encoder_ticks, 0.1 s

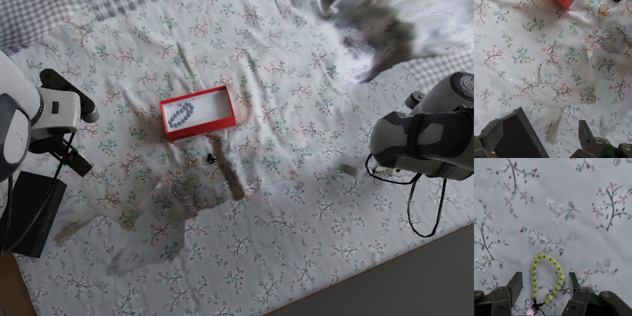R joints -17 13 3 -146 0 158 24, 442 -413 17, 0 1 -100, -63 -78 0, 59. L joints -3 -21 3 -150 2 129 39, 404 307 194, 0 0 -100, -65 -76 0, 88. Camera 114 -20 912, 36 -1 -93, -3 -100 0
1855,2196,2077,387,2049,3847,2325,59,2015,1810,2078,337,2067,3515,2494,88

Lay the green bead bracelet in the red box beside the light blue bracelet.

1858,2194,2072,386,2044,3846,2327,60,2015,1810,2078,337,2067,3515,2493,88
